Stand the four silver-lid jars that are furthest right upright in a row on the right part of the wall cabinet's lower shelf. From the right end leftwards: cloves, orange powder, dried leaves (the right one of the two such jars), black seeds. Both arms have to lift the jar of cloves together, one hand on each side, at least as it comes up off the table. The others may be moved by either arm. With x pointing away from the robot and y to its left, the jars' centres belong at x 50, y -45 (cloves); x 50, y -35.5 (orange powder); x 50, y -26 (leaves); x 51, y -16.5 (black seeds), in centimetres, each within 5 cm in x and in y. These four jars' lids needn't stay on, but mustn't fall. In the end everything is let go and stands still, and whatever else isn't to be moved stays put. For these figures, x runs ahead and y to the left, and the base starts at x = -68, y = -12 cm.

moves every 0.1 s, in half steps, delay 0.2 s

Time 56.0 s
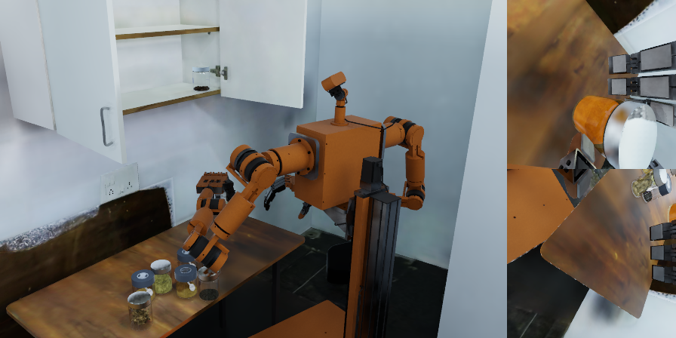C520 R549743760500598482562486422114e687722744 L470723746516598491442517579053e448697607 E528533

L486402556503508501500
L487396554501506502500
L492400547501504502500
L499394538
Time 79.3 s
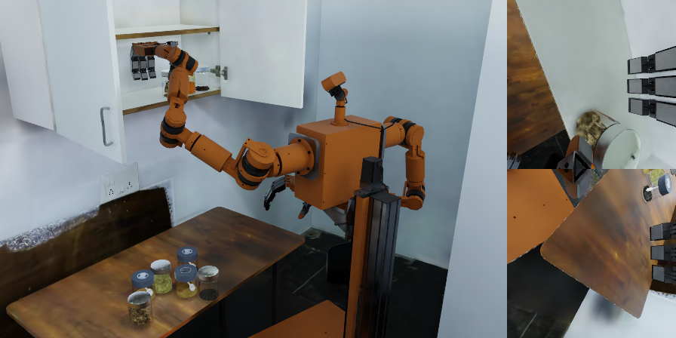C520 R549743760500598482562486422114e687722744 L401585770519598501404519521089e432605652 E528533

L459514480516506501500e469542457
L452518471521506501500e466554441
L451520460524508499500e466564428
L454522445526510503500e470572414
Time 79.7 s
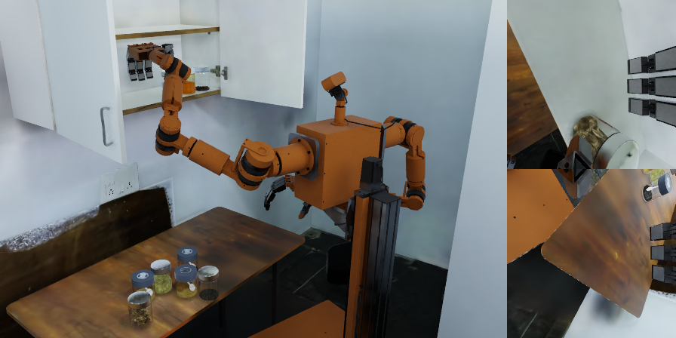C520 R549743761500598482561486422114e687722744 L396587768520598509405517527089e428612646 E528533

L463528427527512504500e476578400
L474532414526512507500e488578389
L496534403524516508500e501574383
L515536393521518510500e516568377
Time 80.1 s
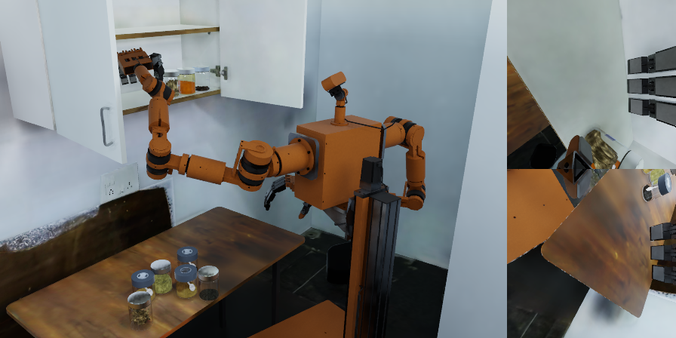C520 R549743761500598482561486422114e687722744 L389591756520594527408509538089e422626627 E528533

L538536389519518511500e530560375
L554542385515520512500e542550375
L573544389510522515500e553536383
L588546395504522516500e561526390
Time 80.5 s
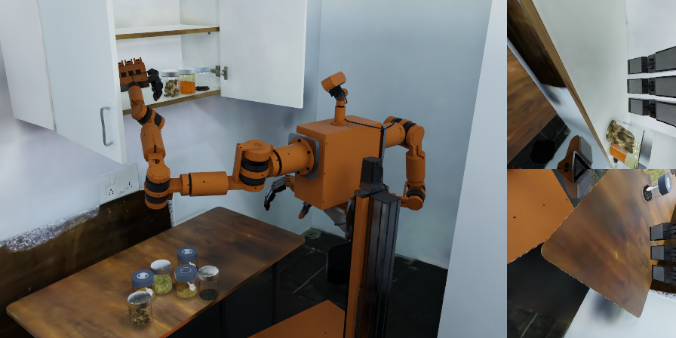C520 R549743761500598482561486422114e687722744 L395599733518590539414495551089e426640602 E528533

L592544404500522513500e564514405
L594540416499520512500e562508419
L585542430496518509500e559498430
L576536446495516507500e550492448
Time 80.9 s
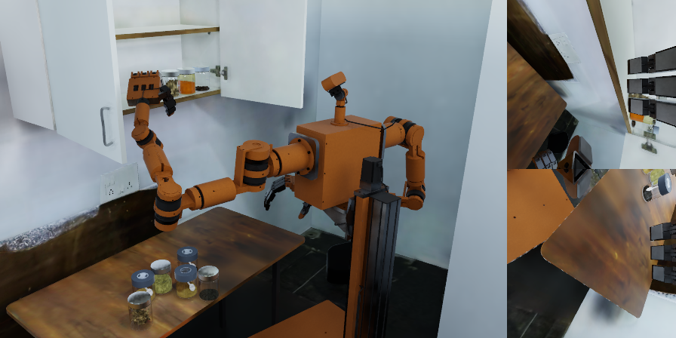C520 R549743761500598482561486422114e687722744 L414608711516591539425485565089e438645580 E528533

L556528460495512507500e537494463
L531516478496506502500e521496480
L512506492e509498491
hold
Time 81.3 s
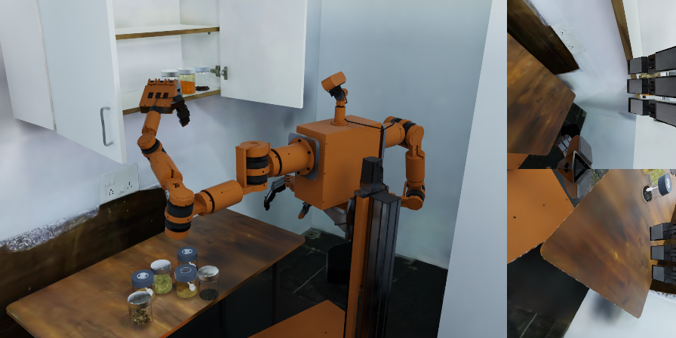C520 R549743760500598482562486422114e687722744 L429614701515593535433484573089e448645570 E528533

hold
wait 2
L496508502499500503500e496498502
L487530506495502507500e492494506
L477560512489504510500e486490512
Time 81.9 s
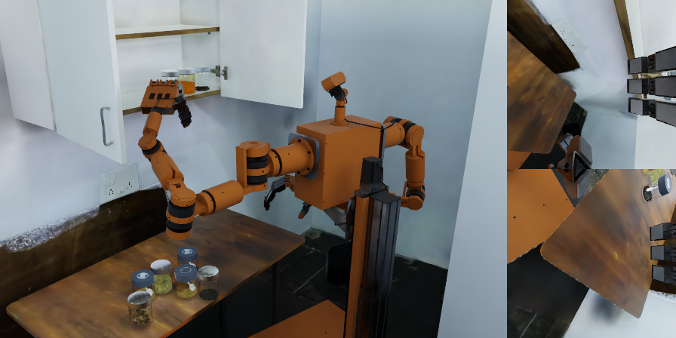C520 R549743760500598482562486422114e687722744 L429615700515593534434484573089e448644569 E528533

L469594518487508513500e479488517
L466624517481510516500e474488524
L471654508478514518500e473492527
L474682497476520519500e469496531
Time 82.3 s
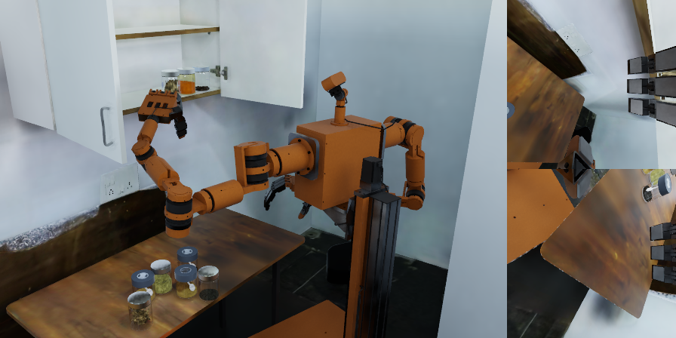C520 R549743760500598482562486422114e687722744 L424630702508596526438484576089e446643571 E528533

L487702482473524518500e469504536
L503720461472528516500e471512535
L520724438474534511500e473520536
L540716415474536506500e477528534
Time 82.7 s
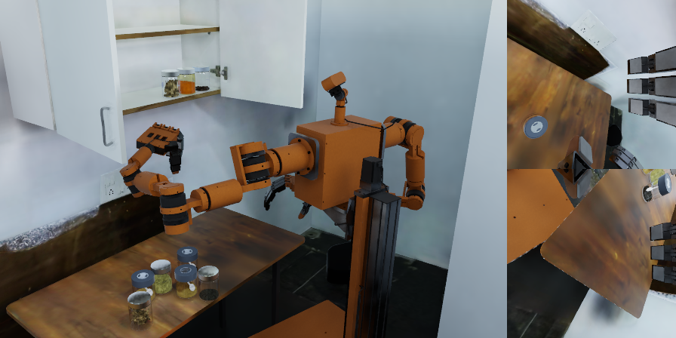C520 R549743760500598482561486422114e687722744 L419670701495600508452491587089e440643578 E528533

L557704395477538503500e484536526
L573688378478538496500e491546522
L585666367479536490500e496546515
L585634367484532486500e499542512
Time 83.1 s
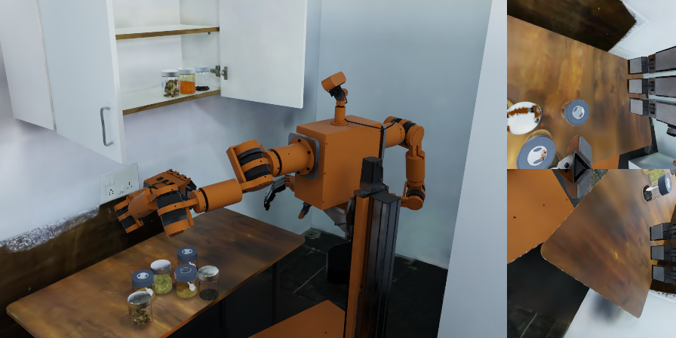C520 R549743761500598482561486422114e687722744 L429719679490599491480507598089e435650585 E528533

L581602376486528485500e502538508
L569572393489522488500e506530504
L553546419494516488500e505522502
L532524452496510493500e504514503
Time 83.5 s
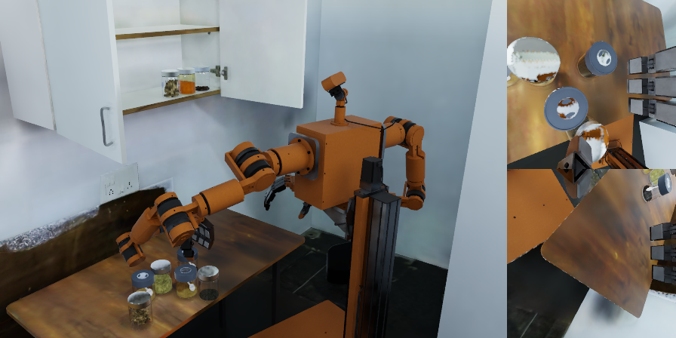C520 R549743761500598482561486422114e687722744 L443741656495598483500517599089e435657587 E528533

L512508483e502504499
L503502496
hold
hold
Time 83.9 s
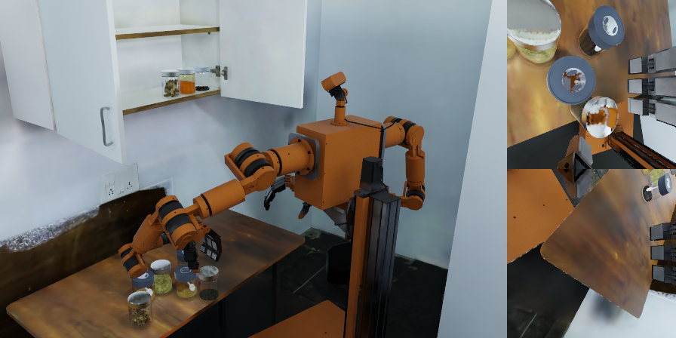C520 R549743760500598482561486422114e687722744 L449746647498598481507519598089e436660587 E528533

hold
L502510499
L503522496
L502526495
L502520495499500498500
L501522497
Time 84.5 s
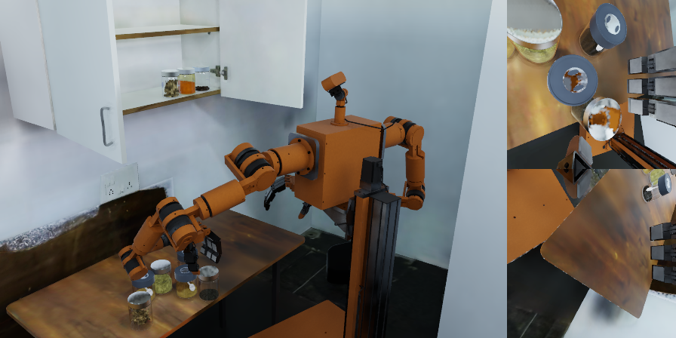C520 R549743760500598482561486422114e687722744 L449749647498598481507519598089e436662588 E528533

L502526499
L503526501
L501526502
L501528502
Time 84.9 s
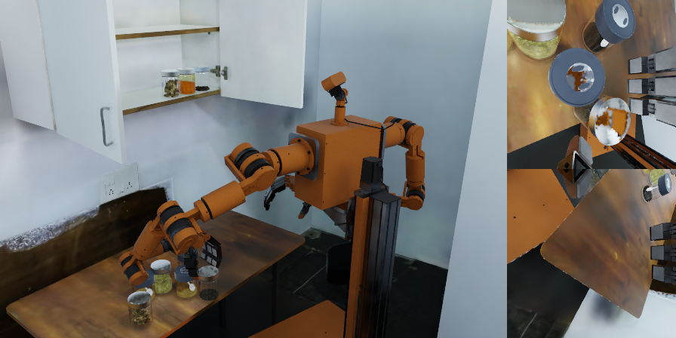C520 R549743760500598482561486422114e687722744 L449754646498598481507519598089e436666590 E528533

L502518499
L502516499
L500524500
L501528502
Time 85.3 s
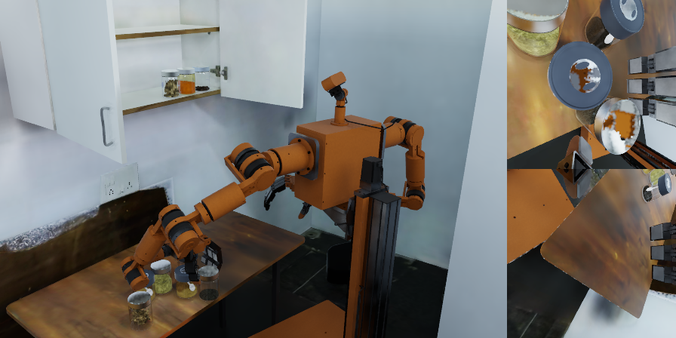C520 R549743760500598482561486422114e687722744 L449759646499598481507519598089e436671593 E528533

L501528502
L500528500
L500518500
L504504503500500500475
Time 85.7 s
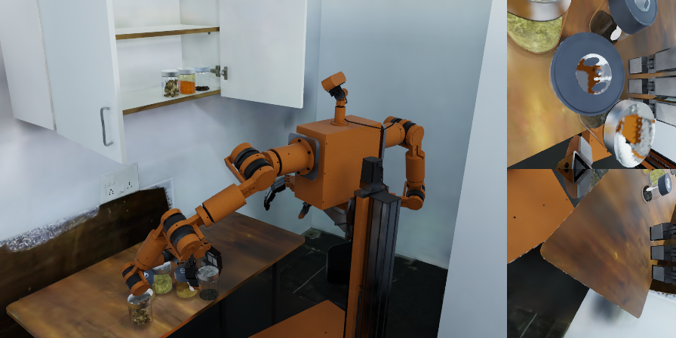C520 R549743760500598482561486422114e687722744 L449766646499598481507519598089e437676596 E528533

L504500503500500500475
L500502500500498500493
L503500501500500500490
L504500503
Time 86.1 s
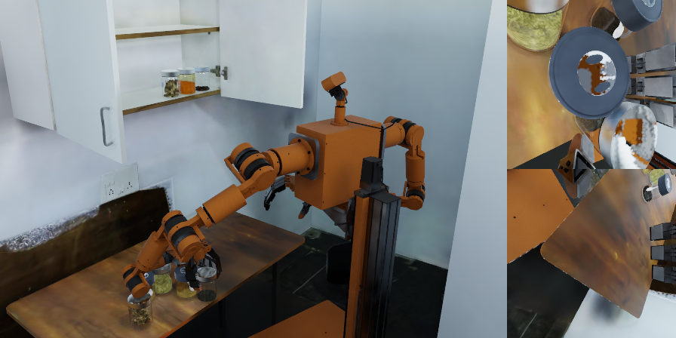C520 R549743760500598482561486422114e687722744 L449766647499598481507519598059e437677597 E528533

hold
L500464500
L500430500497500499500
L497402499496498497500
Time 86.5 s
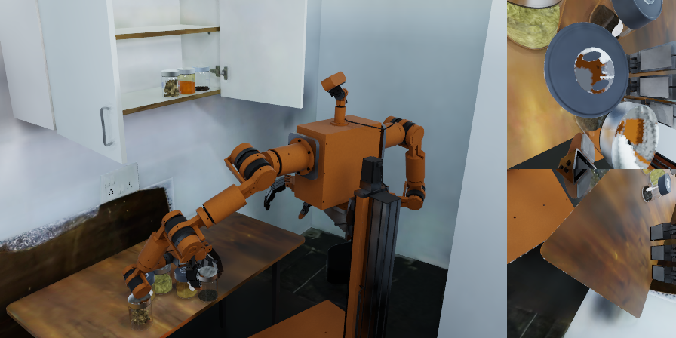C520 R549743760500598482561486422114e687722744 L450766647499598481507519598054e437675596 E528533

L497392499
L496388497
L497388499
L497436499
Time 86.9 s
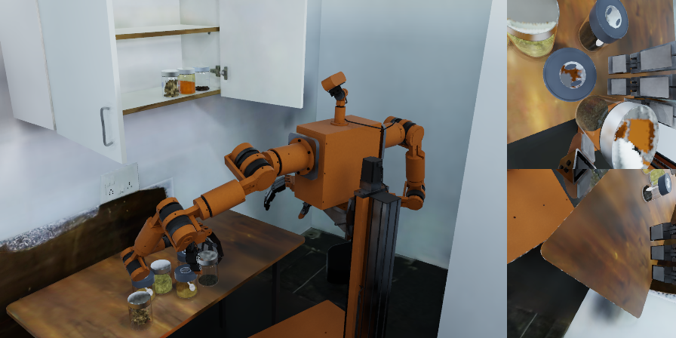C520 R549743760500598482561486422114e687722744 L451746647501598479507521598054e436660587 E528533

L497484499
hold
hold
hold
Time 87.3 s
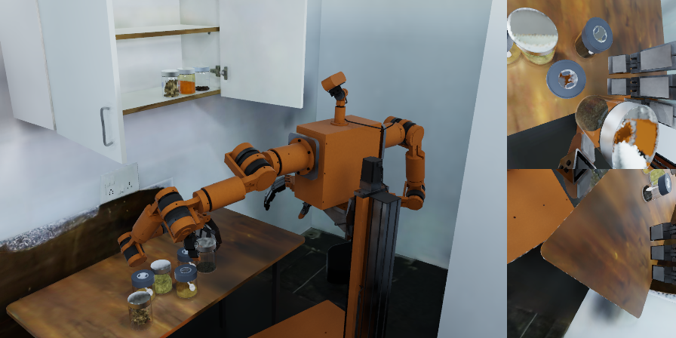C520 R549743760500598482561486422114e687722744 L449734647499598479506521598054e436650583 E528533

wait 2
L489468530499492498500
L477436561499484498500
L472424573502482499500
L471424571502480499500
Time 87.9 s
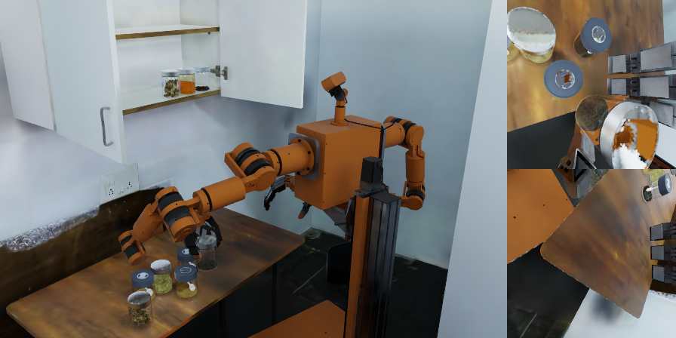C520 R549743760500598482561486422114e687722744 L448728653503598478501522598054e437648582 E528533

L471420571503480501500
L471420566500480500500
L472418564500478500500
L472418561503478501500
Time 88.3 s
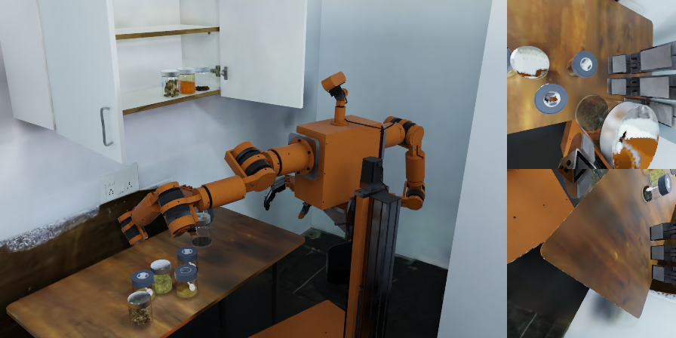C520 R549743760500598482561486422114e687722744 L442712667507598479487522597054e438643579 E528533

L475410557503478501500
L476408555502478499500
L479406547500476500500
L480404539501476502500
